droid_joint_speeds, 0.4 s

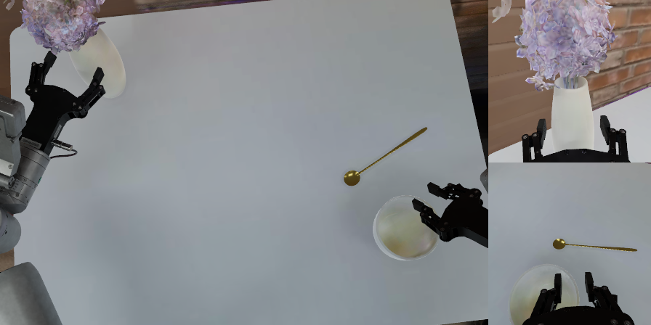R joints -37 21 33 -120 6 29 63, 307 -278 99, 59 55 -59, 62 -78 -10, 30. L joints -2 5 -17 -94 -1 10 -45, 544 236 173, 89 -44 -8, -44 -90 1, 71. Camera 165 22 1010, 24 -3 -97, -11 -99 0

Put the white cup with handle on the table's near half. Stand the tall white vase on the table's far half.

[-0.03, 0.04, -0.13, 0.19, 0.03, -0.20, -0.13, 0.64, -0.24, 0.03, 0.19, 0.28, 0.01, -0.04, 0.16, 0.05]
